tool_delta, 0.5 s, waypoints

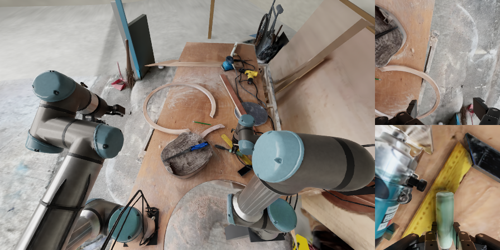R 290 896 503, 0 100 0, -46 0 -89, 26. L -333 488 453, -4 87 50, -100 -1 -6, 88. Camera 920, -1 78 63, 100 1 0

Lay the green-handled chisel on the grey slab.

R499501447500500500474
